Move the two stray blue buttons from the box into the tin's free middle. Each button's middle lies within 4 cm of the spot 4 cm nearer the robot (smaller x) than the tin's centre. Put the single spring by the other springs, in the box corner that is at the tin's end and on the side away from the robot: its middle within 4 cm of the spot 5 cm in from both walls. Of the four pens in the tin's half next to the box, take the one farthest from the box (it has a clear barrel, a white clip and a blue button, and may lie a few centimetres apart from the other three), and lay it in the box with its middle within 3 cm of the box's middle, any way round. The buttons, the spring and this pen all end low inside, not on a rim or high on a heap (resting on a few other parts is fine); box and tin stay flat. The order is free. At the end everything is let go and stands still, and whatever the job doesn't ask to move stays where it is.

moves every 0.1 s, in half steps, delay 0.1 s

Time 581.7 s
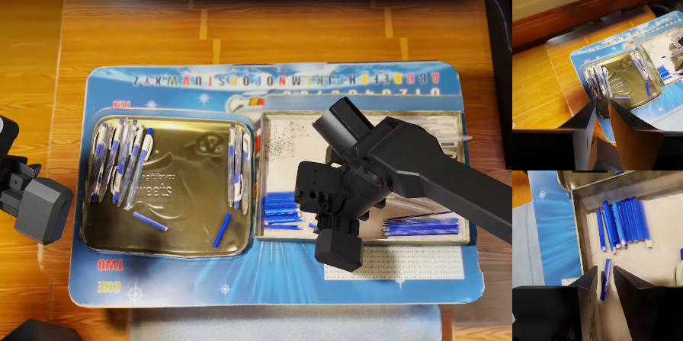C572 R523725299463591482516525596019 L434668304526582551589500455015

R500512498
R500504498
hold
hold
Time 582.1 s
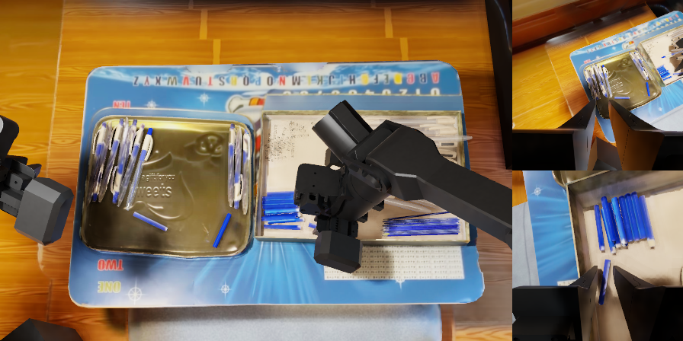C572 R522727299463591483516525596019 L434668304526582551589500455015

hold
R500504500500500500482
R500506498500500500482
R502504498
R500502500
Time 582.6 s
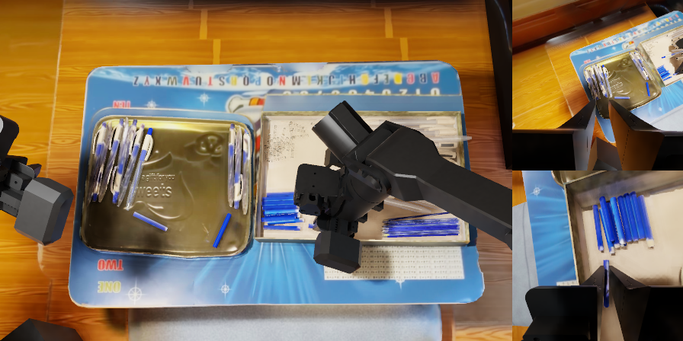C572 R522727299462591483516524596004 L434668304526582551589500455015

hold
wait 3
R502486500
R500470498
R498448500
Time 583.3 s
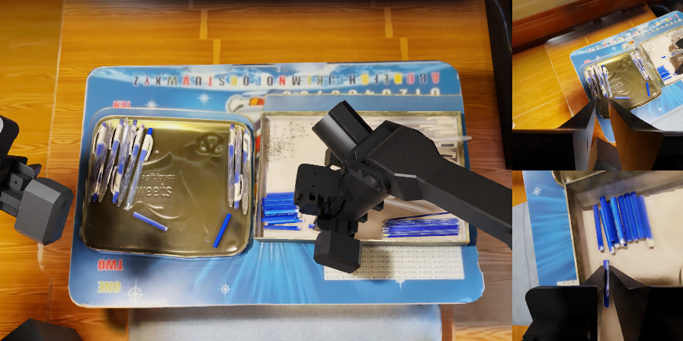C572 R523726299463591482516525595004 L434668304526582551589500455015

R496432500
R469438506506506504497
R443454508508510505497
R405472515514514507497
